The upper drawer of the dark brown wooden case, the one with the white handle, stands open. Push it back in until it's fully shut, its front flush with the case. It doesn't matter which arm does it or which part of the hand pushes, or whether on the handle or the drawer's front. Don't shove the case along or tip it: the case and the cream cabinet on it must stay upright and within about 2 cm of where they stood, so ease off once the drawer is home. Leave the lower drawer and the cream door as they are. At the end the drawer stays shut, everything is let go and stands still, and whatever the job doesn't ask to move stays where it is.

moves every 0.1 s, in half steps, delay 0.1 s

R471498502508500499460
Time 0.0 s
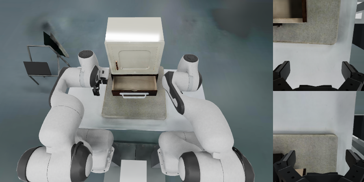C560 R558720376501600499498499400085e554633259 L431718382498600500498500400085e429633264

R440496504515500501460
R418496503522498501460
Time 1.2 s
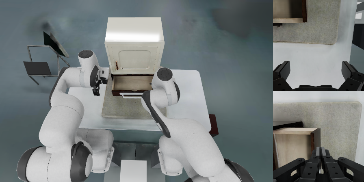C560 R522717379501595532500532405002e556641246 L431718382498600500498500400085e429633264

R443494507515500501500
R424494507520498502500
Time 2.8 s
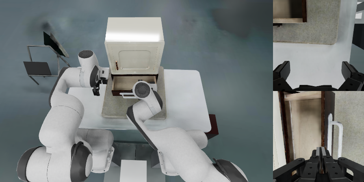C560 R499715380500586551501551414002e553642245 L431718382498600500498500400085e429633264

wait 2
R494526487
R486552471496500501499
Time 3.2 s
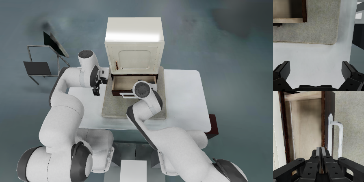C560 R499716380500586551501551414002e553642246 L431718382498600500498500400085e429633264

R480570460494500502499
R485540475
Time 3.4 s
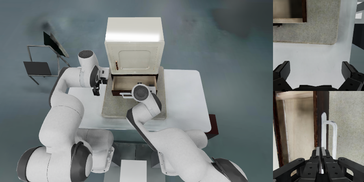C560 R497723376500587549501549413002e553641246 L431718382498600500498500400085e429633264

R488538485496502501499
R487552481496502499499
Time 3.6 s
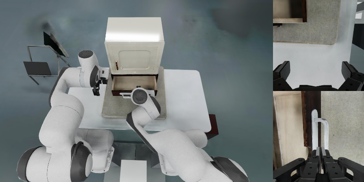C560 R496726375500588548500548412002e553641247 L431718382498600500498500400085e429633264

R485574474494500500499
R490544484
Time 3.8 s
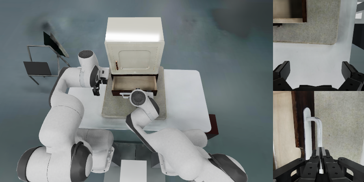C560 R494734372501589546501546411002e552639249 L431718382498600500498500400085e429633264

R492540494496500501499
R489554498496502499499
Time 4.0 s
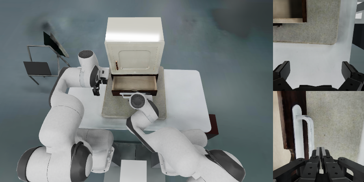C560 R494736371500589545501545411002e550637252 L431718382498600500498500400085e429633264

R489562498
R494546519498500501499
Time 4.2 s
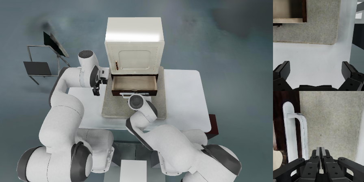C560 R492744371500590543500543410002e547635257 L431718382498600500498500400085e429633264

R496530533
R495520548
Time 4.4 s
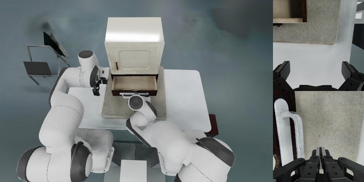C560 R492747373500590543500543410002e543633263 L431718382498600500498500400085e429633264

R498506556
R501494565
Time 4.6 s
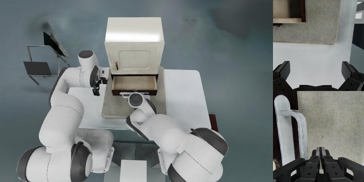C560 R492748379500591542500542409002e540631269 L431718382498600500498500400085e429633264

R501494570504500501499
R501496578
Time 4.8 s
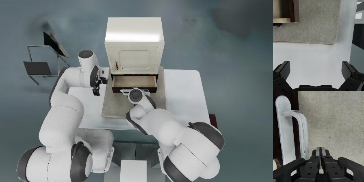C560 R492747386500590543500543410002e537630275 L431718382498600500498500400085e429633264

R501496571
R500498544
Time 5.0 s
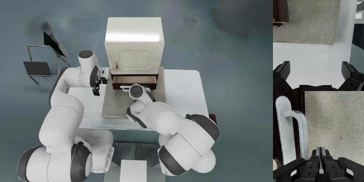C560 R492747393500590544500544410002e535629281 L431718382498600500498500400085e429633264

R500498536502500499499
R501498534e482502523
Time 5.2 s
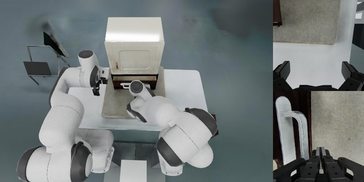C560 R493747396500590544500544410002e534629285 L431718382498600500498500400085e429633264

R501498540
R501500527
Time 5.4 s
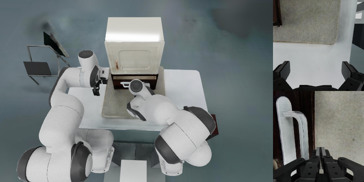C560 R493747401500589545500545411002e533629287 L431718382498600500498500400085e429633264

R500500517
R499500515502500499499
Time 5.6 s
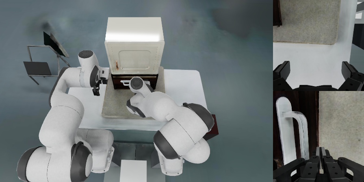C560 R493747402500589545500545411002e532629289 L431718382498600500498500400085e429633264

R500500519
R500500519
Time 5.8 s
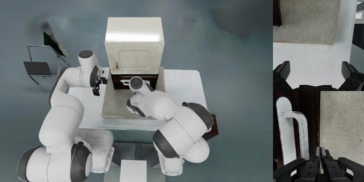C560 R493746404500589545500545411002e532628291 L431718382498600500498500400085e429633264

R499500509
R499500509
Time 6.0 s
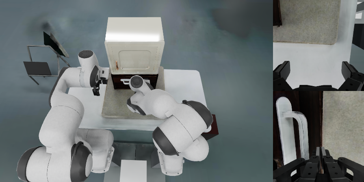C560 R493746405500589545500545411002e532628292 L431718382498600500498500400085e429633264

R499500511
R499500511
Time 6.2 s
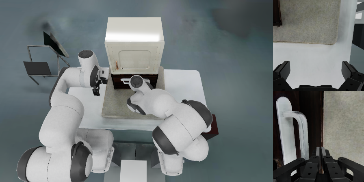C560 R493746406500589545500545411002e532628293 L431718382498600500498500400085e429633264

R501500508
R500500506
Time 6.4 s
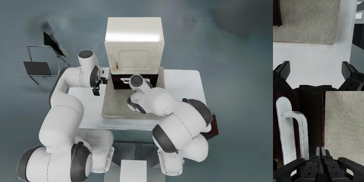C560 R493746407500589545500545411002e532628294 L431718382498600500498500400085e429633264

R500500506
R500500506
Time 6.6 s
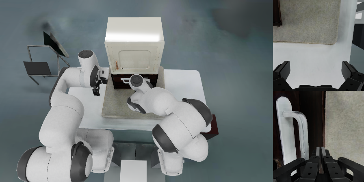C560 R493746407500589545500545411001e532628294 L431718382498600500498500400085e429633264

R501500504
R501500504
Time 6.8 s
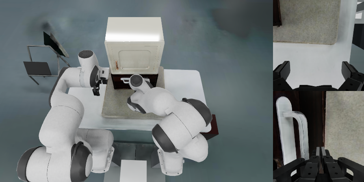C560 R493746407500589545500545411001e532628294 L431718382498600500498500400085e429633264

R501500504
R501500504
R501500504
R501500504
R501500504
R501500504
R501500504
R501500504
R501500504
R501498485
R500498464
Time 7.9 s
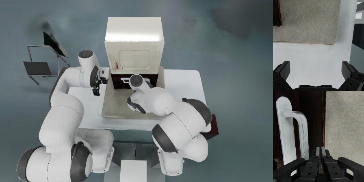C560 R493746407500589545500545411002e532628293 L431718382498600500498500400085e429633264

R501476436502500499540
R501454423501500497540
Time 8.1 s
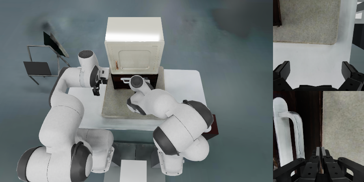C560 R493745401500589546500546411005e533629286 L431718382498600500498500400085e429633264

R501422430500500500540
R502410438498500501540
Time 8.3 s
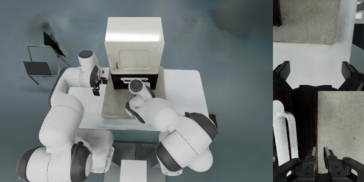C560 R492738394500589546500546411021e536630274 L431718382498600500498500400085e429633264

R504396456498500501540
R504394463497500499540
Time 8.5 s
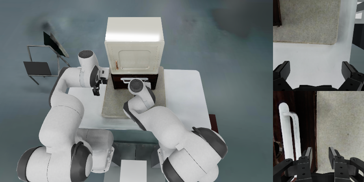C560 R493727389500589546500546411038e541633263 L431718382498600500498500400085e429633264

R500436481498500501540
R502482493498500501539
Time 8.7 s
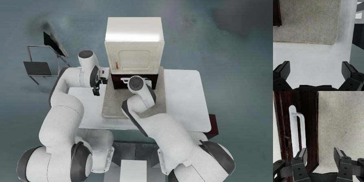C560 R492718387500589546500546411054e543635257 L431718382498600500498500400085e429633264

R503514501500500500530
R501504502500500500522
